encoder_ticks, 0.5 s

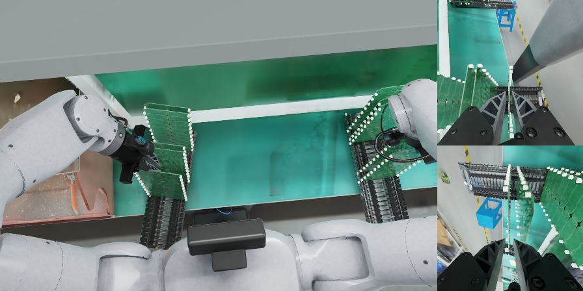R joints -97 56 58 -120 21 11 54, 212 -521 304, -16 -49 -86, 98 3 -20, 11. L joints 110 61 -89 -123 -79 -13 -56, 229 152 307, -30 -44 -84, -95 24 21, 9. Camera 97 8 1117, 21 -2 -98, -11 -99 0
949,2682,2712,685,2285,2170,2659,11,3301,2745,1033,647,1154,1904,1416,9

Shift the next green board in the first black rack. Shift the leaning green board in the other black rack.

941,2680,2724,697,2289,2168,2664,11,3325,2754,1013,677,1141,1905,1408,8
